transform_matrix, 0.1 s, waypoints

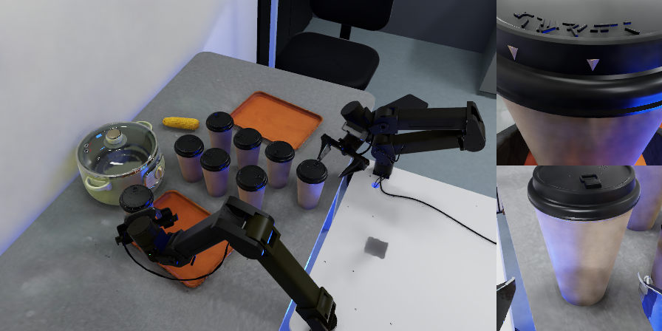R 141 -145 101, 32 87 -37, 93 -36 -5, 87. L 565 244 86, 75 -59 -30, -62 -79 1, 72. Camera -51 839 1111, 30 -63 -72, -90 -43 0
right matrix: 0.179 0.930 0.321 0.141 0.332 -0.364 0.870 -0.145 0.926 -0.048 -0.374 0.101; gripper: 0.087
left matrix: 0.243 -0.618 0.748 0.565 -0.175 -0.786 -0.593 0.244 0.954 0.013 -0.299 0.086; gripper: 0.072

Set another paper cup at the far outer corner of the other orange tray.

right matrix: 0.123 0.936 0.328 0.146 0.322 -0.351 0.879 -0.145 0.939 -0.003 -0.345 0.113; gripper: 0.088
left matrix: 0.299 -0.586 0.753 0.564 -0.195 -0.810 -0.554 0.251 0.934 0.019 -0.356 0.067; gripper: 0.031
